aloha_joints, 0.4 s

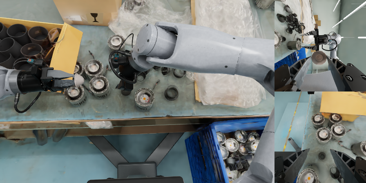R joints 8 -59 -21 -97 69 36 30, 391 61 143, 0 51 -86, 100 -1 0, 57. L joints 161 27 -114 -83 -119 44 -84, 351 188 234, 0 -100 0, 0 0 100, 44. Camera 101 -1 777, 36 -1 -93, -4 -100 0
[2.803, 0.470, -1.997, -1.454, -2.072, 0.765, -1.461, 0.53, 0.146, -1.038, -0.375, -1.698, 1.198, 0.628, 0.526, 0.69]

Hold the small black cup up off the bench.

[2.803, 0.470, -1.997, -1.454, -2.072, 0.765, -1.461, 0.00, 0.197, -1.254, -0.467, -1.555, 1.151, 0.827, 0.595, 0.69]
